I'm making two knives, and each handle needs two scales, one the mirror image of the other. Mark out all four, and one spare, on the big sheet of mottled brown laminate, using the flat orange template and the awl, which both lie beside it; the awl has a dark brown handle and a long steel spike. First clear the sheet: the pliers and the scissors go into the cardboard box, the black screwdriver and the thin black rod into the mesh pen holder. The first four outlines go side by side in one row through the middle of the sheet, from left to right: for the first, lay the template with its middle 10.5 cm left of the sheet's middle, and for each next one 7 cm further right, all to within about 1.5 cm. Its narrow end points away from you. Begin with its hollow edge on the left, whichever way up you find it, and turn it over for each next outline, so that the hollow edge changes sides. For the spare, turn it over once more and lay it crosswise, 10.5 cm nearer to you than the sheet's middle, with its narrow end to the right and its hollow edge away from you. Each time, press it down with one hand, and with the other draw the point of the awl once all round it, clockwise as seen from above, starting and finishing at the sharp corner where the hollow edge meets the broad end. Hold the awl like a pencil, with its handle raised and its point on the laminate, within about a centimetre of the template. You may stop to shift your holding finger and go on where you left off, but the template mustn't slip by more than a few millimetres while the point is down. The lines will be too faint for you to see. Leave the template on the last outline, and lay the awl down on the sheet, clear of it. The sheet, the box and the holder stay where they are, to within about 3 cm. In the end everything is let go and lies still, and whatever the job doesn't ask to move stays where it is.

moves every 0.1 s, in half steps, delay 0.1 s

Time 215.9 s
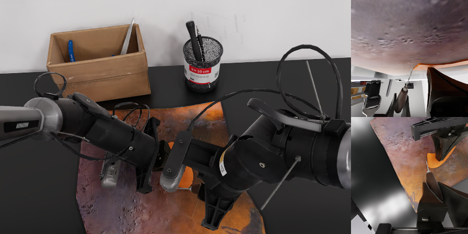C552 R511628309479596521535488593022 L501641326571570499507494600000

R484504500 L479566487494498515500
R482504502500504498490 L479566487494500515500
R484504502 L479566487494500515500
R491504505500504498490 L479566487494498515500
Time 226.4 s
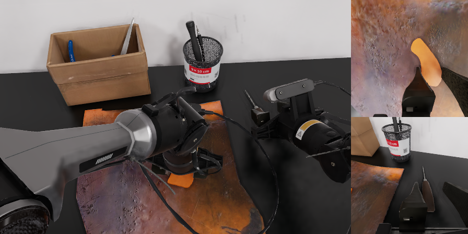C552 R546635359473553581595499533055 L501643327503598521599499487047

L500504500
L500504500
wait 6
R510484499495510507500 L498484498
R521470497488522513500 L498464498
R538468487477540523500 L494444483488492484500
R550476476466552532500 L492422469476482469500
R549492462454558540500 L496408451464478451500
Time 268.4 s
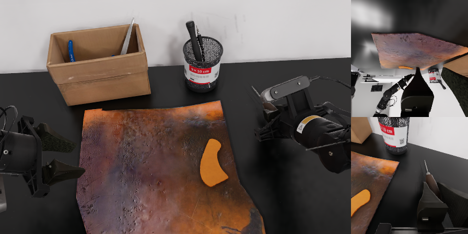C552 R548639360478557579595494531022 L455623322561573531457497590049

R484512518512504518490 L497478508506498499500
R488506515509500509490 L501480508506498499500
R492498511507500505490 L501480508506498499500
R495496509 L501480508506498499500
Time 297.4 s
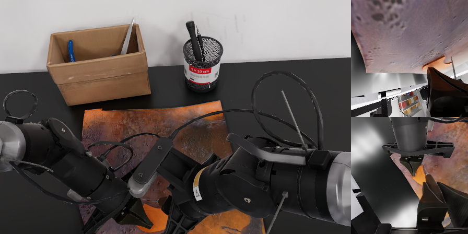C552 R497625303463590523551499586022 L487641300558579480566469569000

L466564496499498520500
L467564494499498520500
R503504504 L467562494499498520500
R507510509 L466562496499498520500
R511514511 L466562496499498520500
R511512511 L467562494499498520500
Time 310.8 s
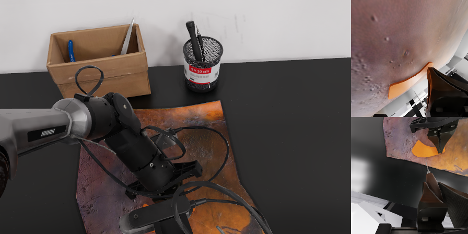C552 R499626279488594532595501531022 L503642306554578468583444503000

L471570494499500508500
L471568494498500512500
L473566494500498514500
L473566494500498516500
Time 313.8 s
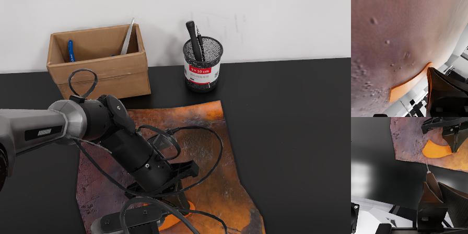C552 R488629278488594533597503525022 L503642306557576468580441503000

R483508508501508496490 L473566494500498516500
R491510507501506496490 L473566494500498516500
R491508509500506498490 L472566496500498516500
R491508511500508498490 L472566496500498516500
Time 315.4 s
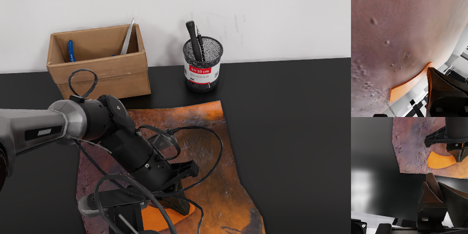C552 R483630286490592537599504517022 L503642306557576468580440502000

R501508522502506500490 L472566496500498516500
R501508524502506500490 L474564499500498516500
R501508524502506500490 L472566496500498516500
R503512525502506498490 L473566494500496518500
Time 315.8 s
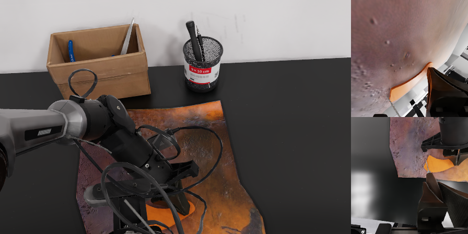C552 R484630290491592537599504514022 L503642306557575468580440502000

R505514521502506498490 L473566494500498518500
R506506519502506500490 L473566494500496518500
R508498517504506503490 L473566494500496516500
R511500511 L473566494500498516500
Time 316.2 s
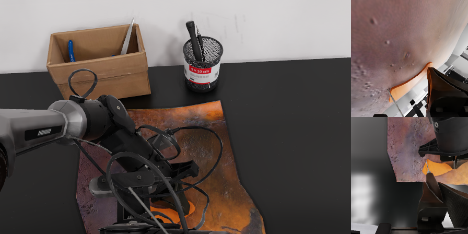C552 R485630292491592538599505511022 L503642306557575468580440502000

R513502508 L472566496500498516500
R514502504 L474564499500496516500
R514500500 L472566496500496518500
R508504499498502500490 L473566494500498518500
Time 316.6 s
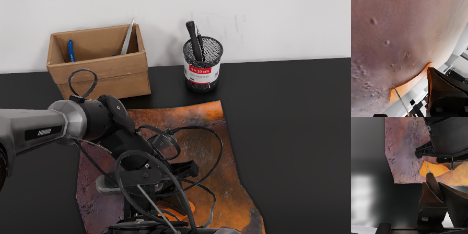C552 R487630293491592539599505511022 L503642306557575468580440502000

R500506498 L473566494500496516500
R498506498 L473566494500498516500
R498506498 L472566496500498518500
R498506498 L474564499500496516500
R498506498 L472566496500496518500
R498506500 L473566494500496518500
R498506498 L473566494500496518500
R498506500 L473566494500498518500
R498504500 L472566496500498516500
R498504500 L472566496500498516500
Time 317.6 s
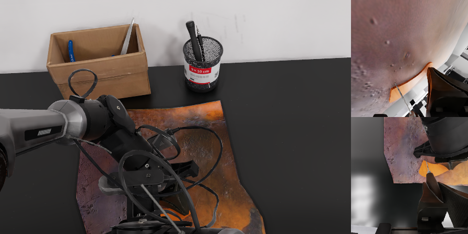C552 R487630293491592539599505510022 L503642306557575468580440502000

R500504498 L473566494500498518500
R502504498 L473566494500496518500
R502504498 L473566494500496518500
R502504498 L473566494500498518500
R502504498 L472566496500498516500
L472566496500498516500
L473566494500496518500
L473566494500498518500
L473566494500496518500
L473566494500496516500
L473566494500498518500
L472566496500498516500
R502488500 L474566497500496516500
R502474500 L473566494500496518500
R502466500 L490520497500498518500
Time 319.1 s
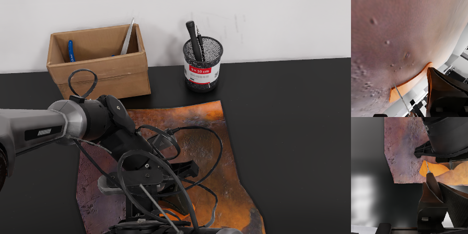C552 R487630293491592539599506510022 L503642306557575468580440502000

R500456500 L510476499500496516500
R505460480 L508466497500498516500
R509462459 L504456497501498510500
R512460443501484510490 L490452515506494503514
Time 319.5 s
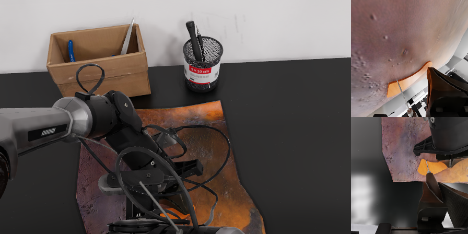C552 R488629290493593537599504509022 L504639306552579468585447505000

R513458435498470516490 L476456531508490499507
R494466483500450528490 L439454552513478496512
R468478526503438541490 L405450566515468494507
R461486582514438546490 L374450554515460494517
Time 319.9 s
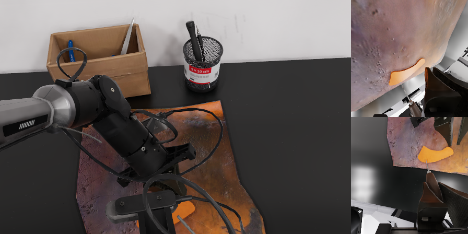C552 R490629285474592530593516533022 L494631314557579479582444512018

R463486614526446548490 L360454536513456494513
R478478638540458546490 L355460513511454495518
R490476650549468541490 L355466499509452495512
R503478630546476532490 L371472485509454495514
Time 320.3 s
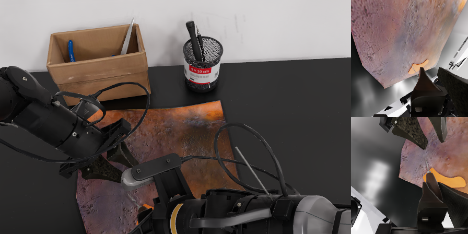C552 R488630304451580534581528552022 L473625317563578496575441529038

R511478602544484520490 L419482487508470499509
R522476610550492517490 L429486485508472499505
R543482631557500512490 L443488488508478501500
R561486647561502508490 L445490489508478501500
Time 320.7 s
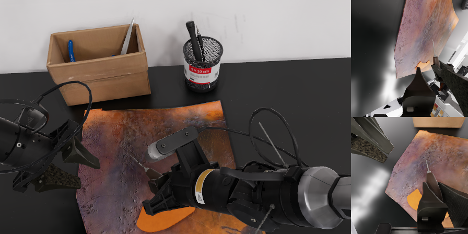C552 R493632321442567547575522562022 L459622314564577509568439540046

R566502630557502499490 L466494496506486501500
R560514609551502495490 L484496498504492501500
R535520569537500495490 L496498499
R517518543525498497490
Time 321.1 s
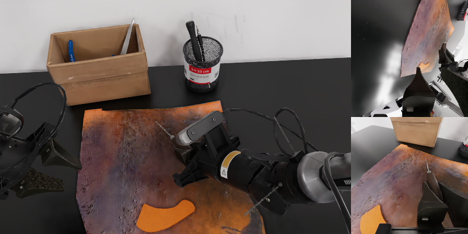C552 R504639338445556562577504564022 L455621313563576514566438542046

R501508522516498500490
R496500516512498502490
R494494513510498501490
R497494510506498501490
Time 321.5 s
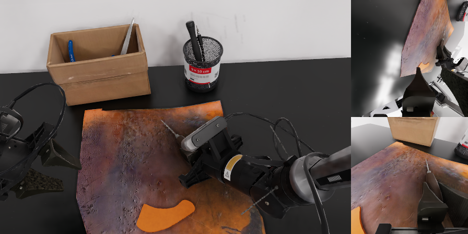C552 R504642340445553565576501565022 L455621313563576514566438542046

R497494508504500501525
R499494508504500501525
R499494506502500500520
R499494506
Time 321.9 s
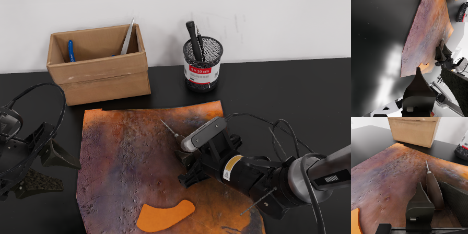C552 R504642340444551565576501565046 L455621313563576515566438542046

R501494506
R501494506
R499494506
R499496504
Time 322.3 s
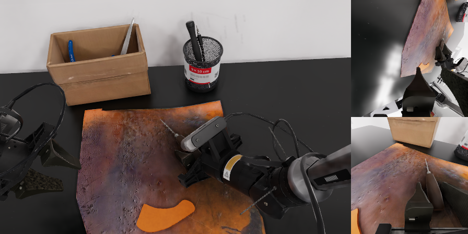C552 R504642341445552565576500565046 L455621313563576515566438542046

R500496502
R500478502502498500506
R500460500502498500506
R500450500502500500507
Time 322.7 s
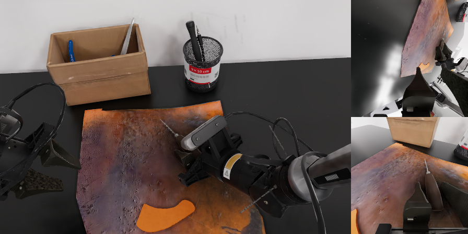C552 R504641341445553565577500564051 L455621313563576515566438542046

R496442499
R509438495505500505500
R524434489507502505500
R564426472505508505500
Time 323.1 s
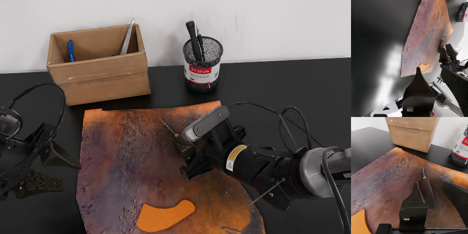C552 R506633341446552566577499564055 L455621313563576515566438542046

R599422456506514503500
R612430446504516503500
R606442443504516503500
R581458454504512503500
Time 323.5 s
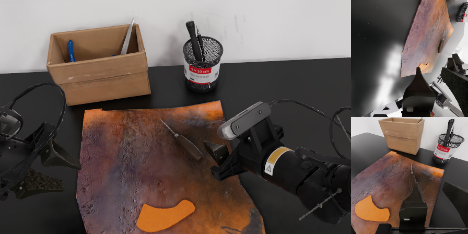C552 R523623333452552571582499557055 L455621313563576515566438542046

R557468463506508503500
R529476480506504503500
R511480491506502503500
R500482500505500505500
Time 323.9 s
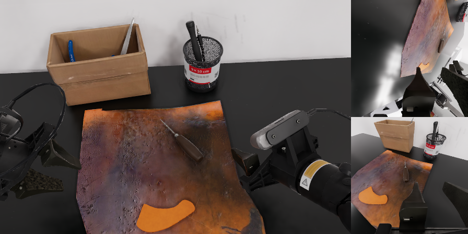C552 R530621328454552572584499554055 L455621313563576515566438542046

R498484500505500505500
R498484500505500505500
R496484499506498503500
R496486499506498503500
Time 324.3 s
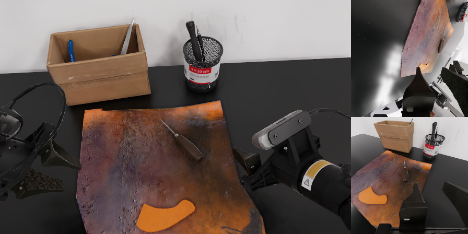C552 R531621328455551573584499554055 L455621313563576515566438542046

R496488501
R498494500
hold
hold
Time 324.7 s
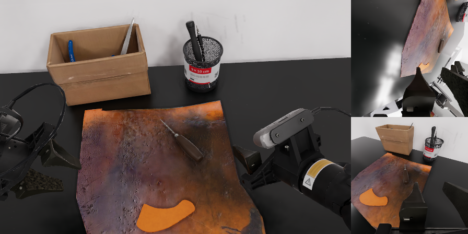C552 R531619329454549574584499554055 L455621313563576515566438542046

hold
hold
hold
hold
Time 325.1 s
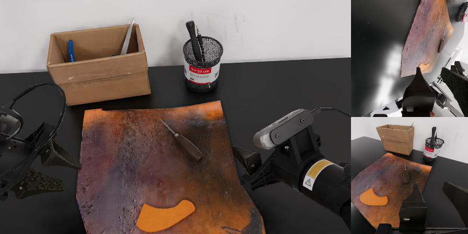C552 R530619328454549573584499554055 L455621313563576515566438542046

hold
hold
hold
hold
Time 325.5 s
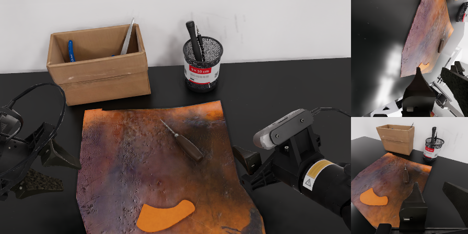C552 R530619328454549573584499554055 L455621313563576515566438542046

hold
hold
hold
hold
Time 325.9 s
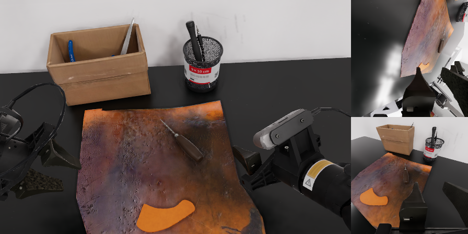C552 R530619328454549573584499554055 L455621313563576515566438542046

done
